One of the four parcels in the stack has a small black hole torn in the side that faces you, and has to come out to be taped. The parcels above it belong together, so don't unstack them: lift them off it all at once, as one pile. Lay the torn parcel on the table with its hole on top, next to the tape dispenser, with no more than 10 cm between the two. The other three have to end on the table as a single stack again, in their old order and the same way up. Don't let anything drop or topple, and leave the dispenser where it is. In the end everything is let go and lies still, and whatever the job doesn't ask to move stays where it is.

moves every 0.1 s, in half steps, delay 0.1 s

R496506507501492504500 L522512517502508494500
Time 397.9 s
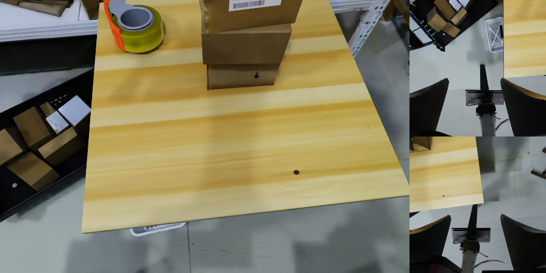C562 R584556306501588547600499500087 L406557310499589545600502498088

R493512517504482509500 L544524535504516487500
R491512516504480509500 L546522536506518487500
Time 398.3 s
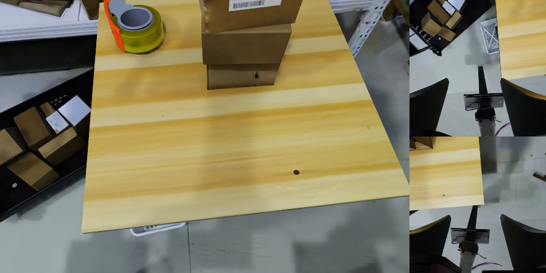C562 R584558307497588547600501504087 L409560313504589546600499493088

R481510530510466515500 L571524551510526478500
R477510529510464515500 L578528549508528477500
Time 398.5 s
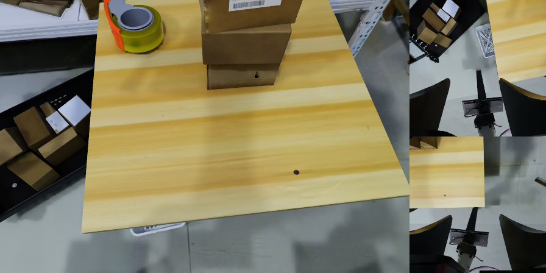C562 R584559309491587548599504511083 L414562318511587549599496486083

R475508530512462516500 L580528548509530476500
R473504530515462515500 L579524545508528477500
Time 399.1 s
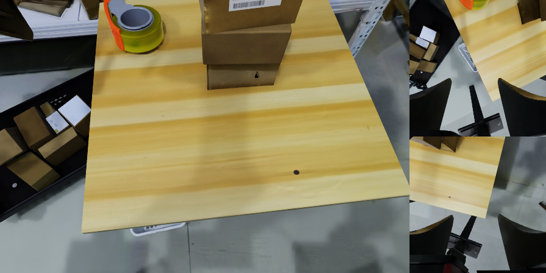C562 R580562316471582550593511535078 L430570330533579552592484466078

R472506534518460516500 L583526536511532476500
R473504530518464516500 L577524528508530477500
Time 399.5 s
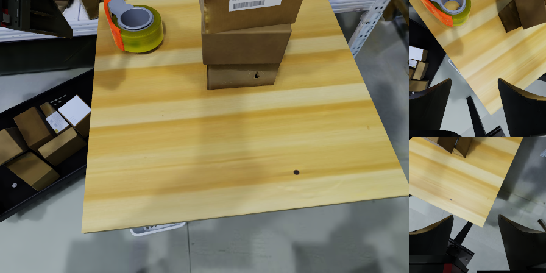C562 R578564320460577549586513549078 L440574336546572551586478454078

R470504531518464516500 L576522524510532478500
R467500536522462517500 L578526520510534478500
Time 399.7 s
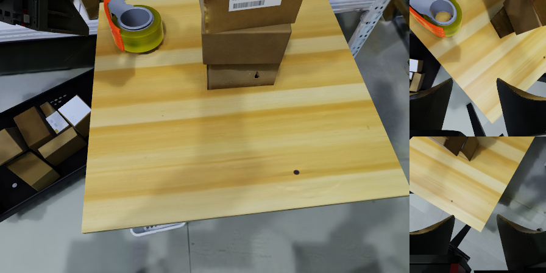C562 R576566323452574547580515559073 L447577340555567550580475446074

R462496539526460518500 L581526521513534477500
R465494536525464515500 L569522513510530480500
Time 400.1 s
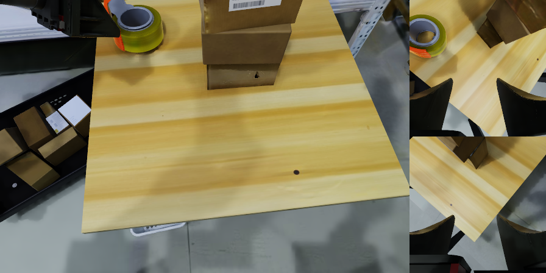C562 R573569328440568543568515571073 L457582345567557547570472434074

R459486540529466514500 L564520508508530479500
R453490543531462517495 L568526503507532477495
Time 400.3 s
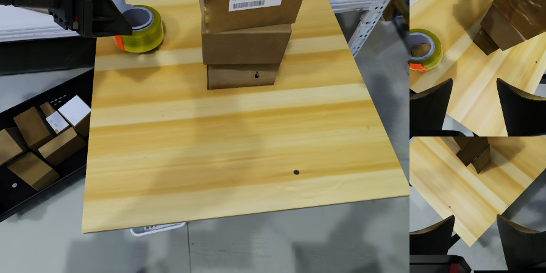C562 R571570330436565541563515576073 L460583348572552546565472429074

R445492547534458520495 L574524511512536472495
R454492539528466518500 L560518502508530477500
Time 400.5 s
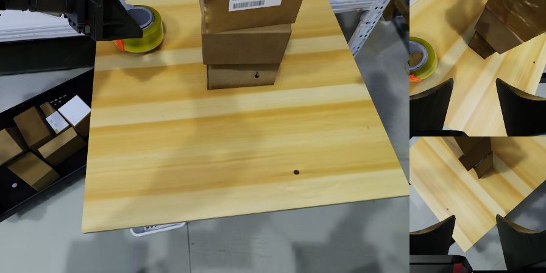C562 R568571334430560538555512583070 L466586350579546542557472423070

R449500542528464520500 L560528492504532478500
R443502546533460524500 L565520500511534474500
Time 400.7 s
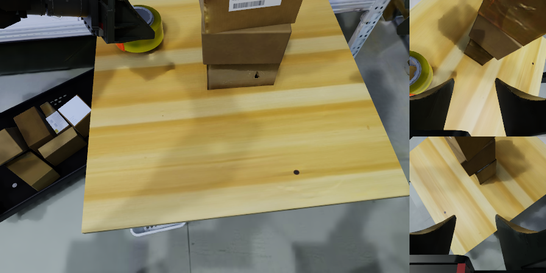C562 R566574337425556534548511587069 L470589351584540537550471418069

R431512553534456526500 L568522501514538471500
R427522554536456529500 L565532491508540471500
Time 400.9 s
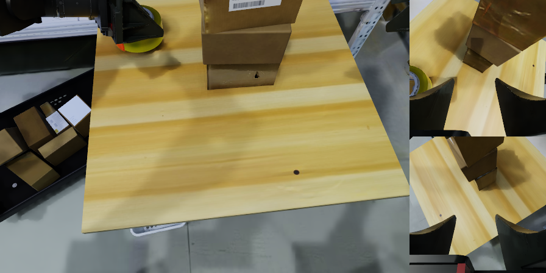C562 R562576341419551530539507592069 L475589354588532534542475413069

R442506542531468523500 L546526484502532478500
R443502540533470522500 L539510486504532480500
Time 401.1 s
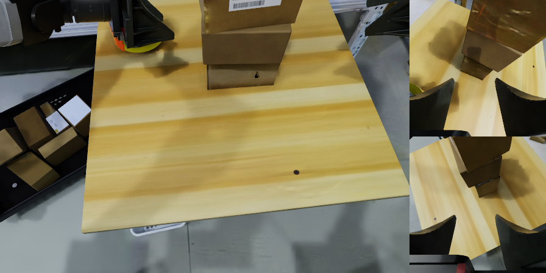C562 R558581345414545524529505596069 L479593355593524528534477409069

R440502543533472522500 L540494492512532479500
R443504540529474521500 L537490496512530480500
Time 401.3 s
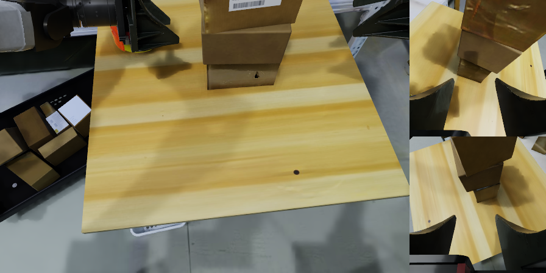C562 R554583348411541521523500597069 L481594355595519523527478406069

R438518536527474522500 L533490495511530482500
R440518537529476523500 L528484497513530483500
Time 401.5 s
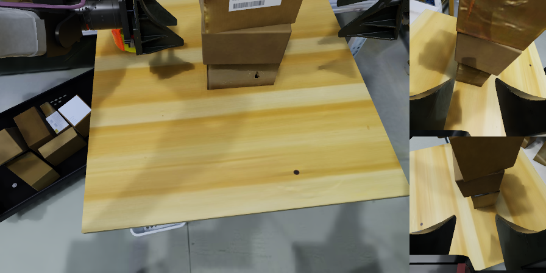C562 R550587351408537516516497599069 L484596356597514518520480404069

R440516535529478523500 L526482497515530483500
R448510531526482520500 L523486494510526488500
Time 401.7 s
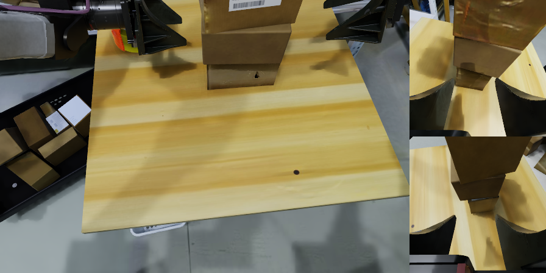C562 R547589353407534513512493599069 L485596356599510514516483403069

R456502525522486517500 L519490493505522491500
R463496521518488516500 L514488494506520493500
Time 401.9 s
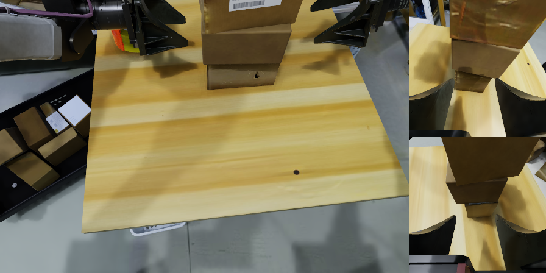C562 R543594355405530509506488599069 L486596356600506508509485401069

R466496517515490515500 L511488497506516493500
R470498517515492515500 L511488499506514493500
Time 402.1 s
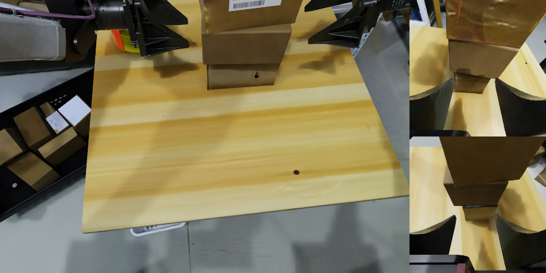C562 R541595356404528507503486599069 L487596356600504505505486401069

R471496515513492512500 L511488499504512495500
R473492513511494512500 L508490500503512497500
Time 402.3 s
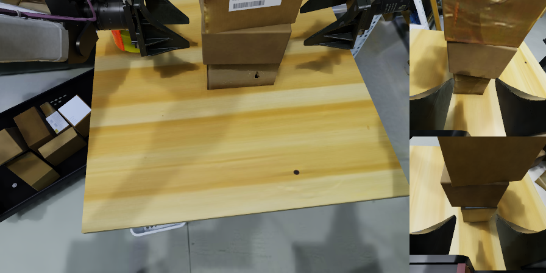C562 R540596357404527506502484599069 L487596356600502502503487401069

R475490514511494512500 L508488500505510497500
R485486510510498509500 L503482503507506498500
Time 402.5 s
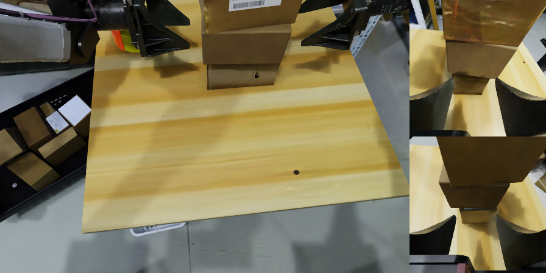C562 R539597358404526505501483599069 L487597356600502501501486401069

R492482508509500507500 L498478506509502498500
R493480504504500507500 L498478506509502498500
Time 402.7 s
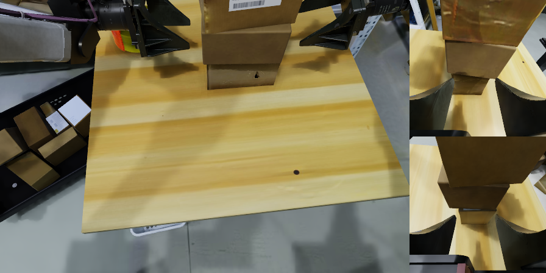C562 R538597358403526505500481598069 L487597355600502500501486401069

R492480498502500507500 L501478504507502498500
R491480502504500507500 L501478504507502498500
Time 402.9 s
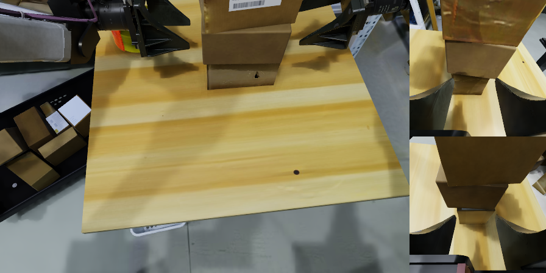C562 R538597359403526505500480598069 L487597355600502500501486401069

R491480502504500507500 L501480504507502498500
R492480500502500507500 L501480502509502498500
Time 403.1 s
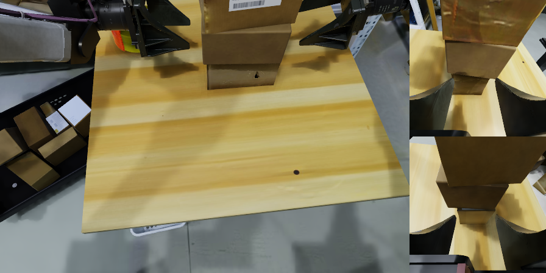C562 R538597358403526505500481598069 L487597355600502500501487401069

R492480500502500507500 L503480503507502498500
R492480500504500507500 L503480503507502498500
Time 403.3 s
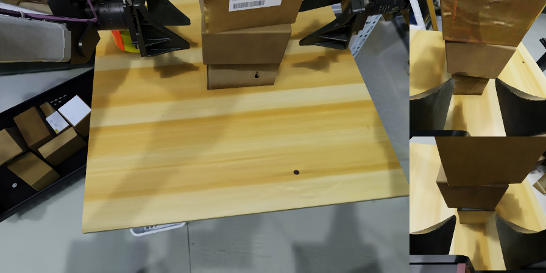C562 R538597358403526505500481598069 L487596355600502500500487401069

R491480502504500507500 L501480502507502498500
R492480500502500507500 L501482504506502500500
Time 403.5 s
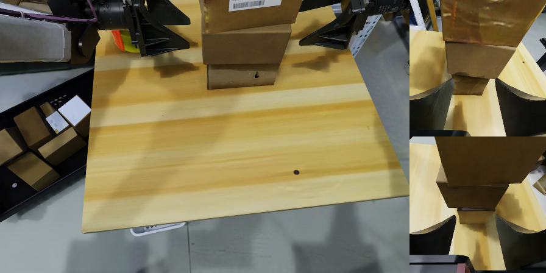C562 R538597358403526505500481598069 L487596356600502500500487401069

R492480500502500507500 L501482504506502500500
R491480502504500507500 L501482504507502498500
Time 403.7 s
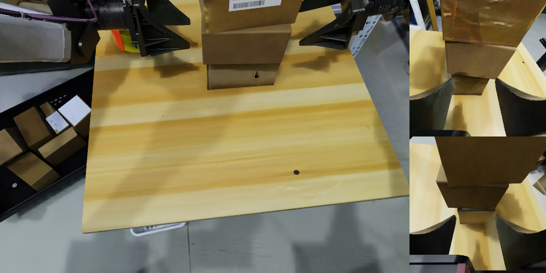C562 R538597358403526505500481598069 L487597355600502500501486401069

R491480502504500507500 L501476504511502497500
R492480500504500507500 L503480503509502498500
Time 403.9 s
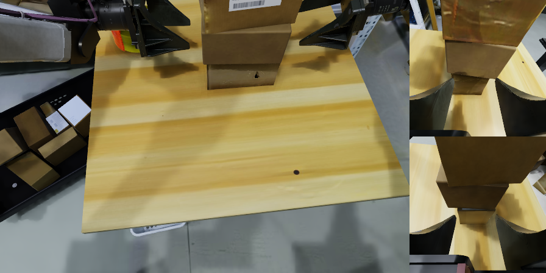C562 R538597358403526505500481598069 L487596355600502500500487401069

R492480500502500507500 L503482503506502500500
R492480500502500507500 L501482502504502499500
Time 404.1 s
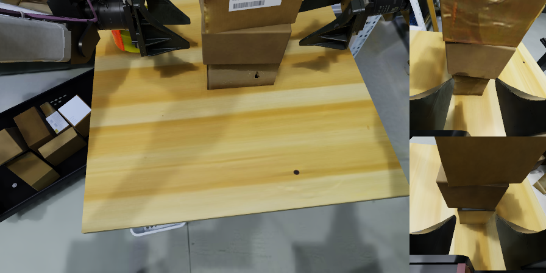C562 R538597358403526505500481598069 L487596356600502500500487401069

R492478500504500507500 L501480504507502498500
R491478502504500507500 L501480504509502498500
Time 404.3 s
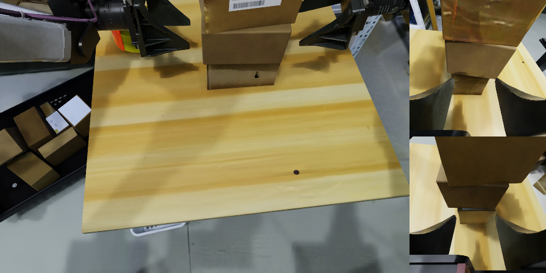C562 R538597358403526505500481598069 L487597355600502500501486401069

R491480502504500507500 L501480504509502498500
R491480502504500507500 L501480502507502498500
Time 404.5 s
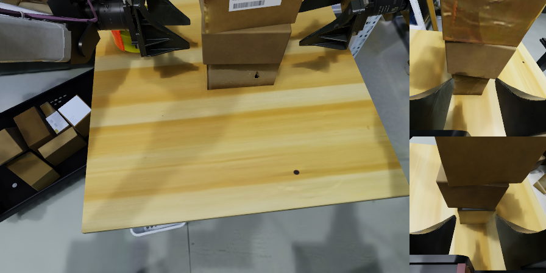C562 R538597358403526505500481598069 L487596355600502500500487401069

R492478500504500507500 L503480503507502498500
R478478490501500511500 L510456503513506497500
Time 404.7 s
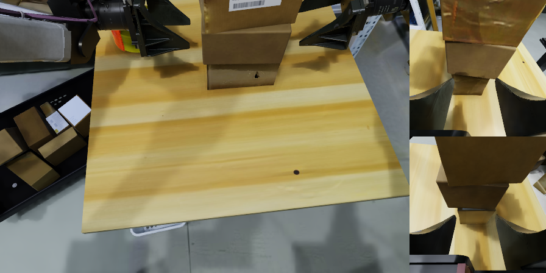C562 R538597358403526505500481598069 L487596356600502500500487401069

R464476481501500513500 L517434505522508496500
R455468477497500512500 L526444511520504495500
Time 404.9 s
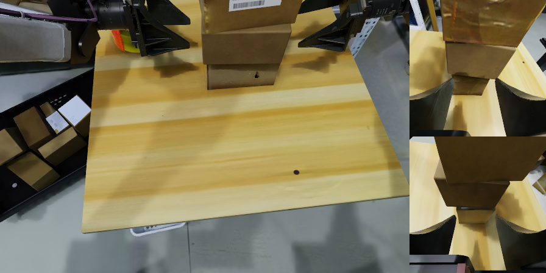C562 R538600359403525506500480598069 L487596356600502500500487401069

R450448478497498510500 L534462512514502496500
R452440480495498511500 L538480505509502498500
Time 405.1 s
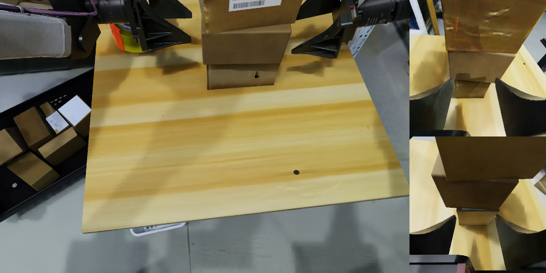C562 R535602358403525506500479598069 L489593356600501499499490400069

R455448481495498511500 L538486505506502500500
R451450476494494515500 L542490499504504499500
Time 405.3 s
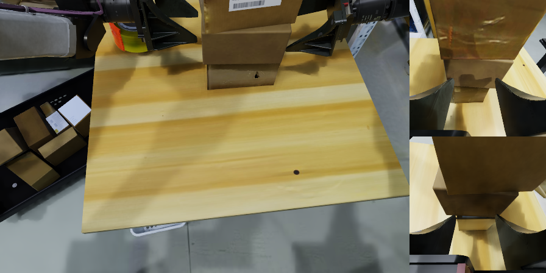C562 R532600358403525506500478598069 L492593355600501498498491400069

R444446470493490517500 L545490496507506498500
R446416472501488519500 L540458492514506496500
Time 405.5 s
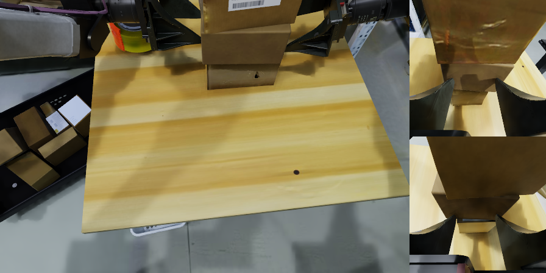C562 R531600358403524506501480598069 L493593355600501497497490401069

R446388472506486523500 L537426488518506495500
R445376458507488521500 L532416469514506496500
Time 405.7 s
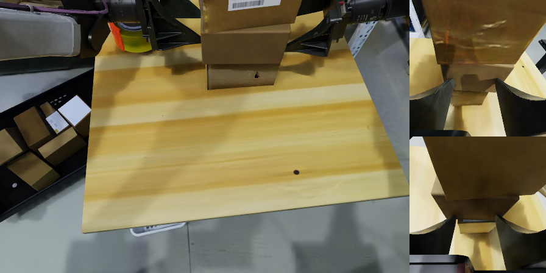C562 R531600357403525506501482598069 L493593355600501497497490401069

R445366445509488521500 L526408451511508497500
R445378445508488523500 L526412453513506497500
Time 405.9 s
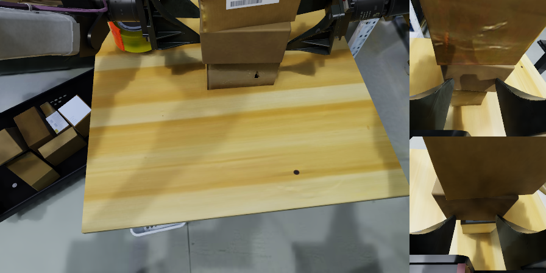C562 R531597356403525506502483598069 L493591354600501497497489401069

R444396426506488523500 L522422436513510497500
R444416405502488521500 L518438420513510497500
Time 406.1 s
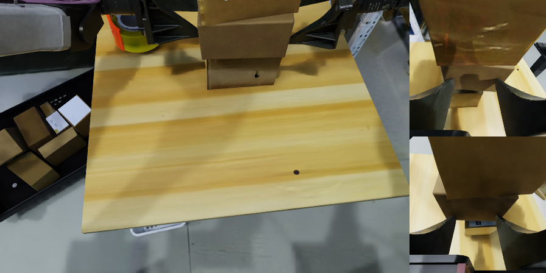C562 R531591354403524508503480598069 L493586352600501497497490401069

R446424406498486520500 L520450422511512497500
R449430402499486518500 L518458420513512497500
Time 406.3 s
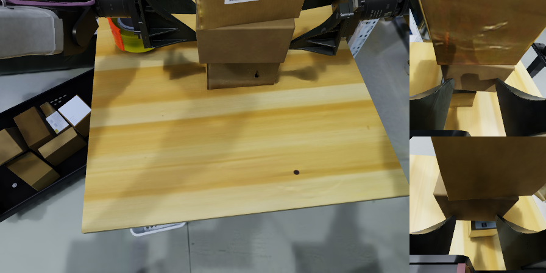C562 R530590349403524509504479598069 L492584348600502496496489401069

R450446397501488519500 L516468415516512496500
R453456393499488518500 L516476413514512496500
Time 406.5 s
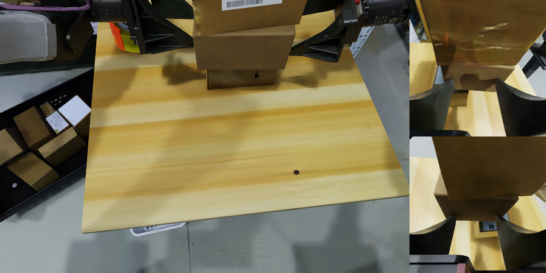C562 R529589344403524510504478597069 L491584343600502495495489401069

R456466390495488517500 L517482411513514497500
R458476390495488517500 L517490411511514497500
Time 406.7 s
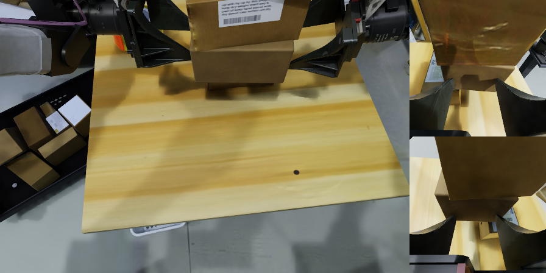C562 R528590338403523511506477597069 L491585337600502494494490401069

R461486387495488517500 L515496411513514497500
R465478411494488515500 L519488433513514497500
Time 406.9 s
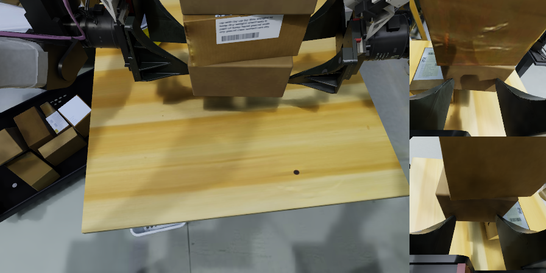C562 R528591331403522513507476597069 L490587332600502493493490401069

R468486416494488515500 L520494437513514497500
R470496415496488513500 L520504435516514496500
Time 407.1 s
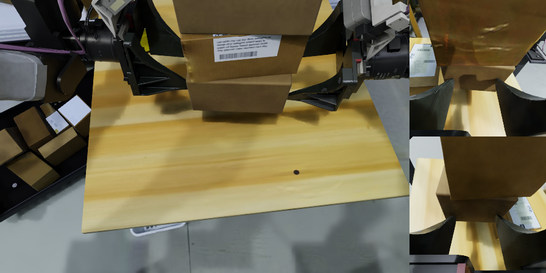C562 R527593326403522514509477597069 L490589327600502491491489401069

R474512401494488513500 L522516423515514498500
R473500420494488513500 L522504438513512497500
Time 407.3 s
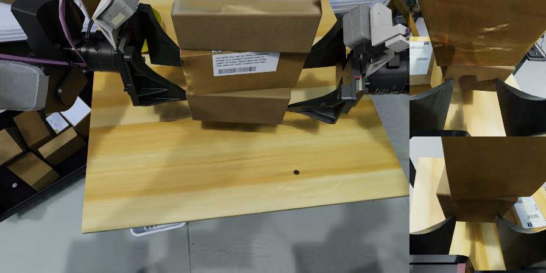C562 R527596321404521516511477597069 L490593323599503489489489401069

R477504433498488514500 L522512450516512496500
R482512439499490512500 L525526457514512496500
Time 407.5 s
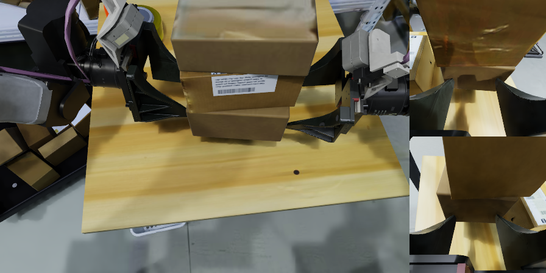C562 R527600317404520517512477597069 L490596319599503488488488401069

R486528434497490512500 L528548454509512498500
R487518444495490511500 L528550460504512501500
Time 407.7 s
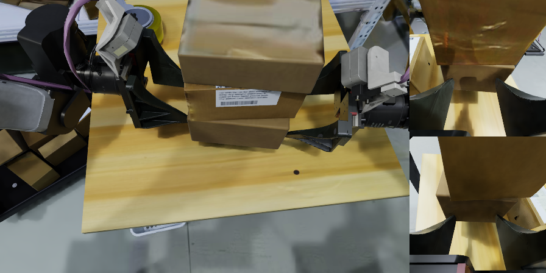C562 R528603314404520518513476596069 L490598317599502486487492401069

R487522451494488513500 L526556468502510501500
R487530457496488513500 L527558472506510500500
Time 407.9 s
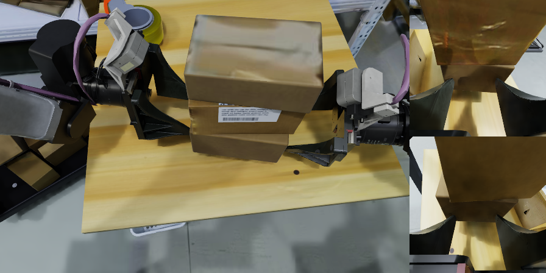C562 R528608311404520520515478596069 L491603314599503485485491402069

R488546453492486514500 L527568470504510501500
R488552455488486513500 L525570472502510501500
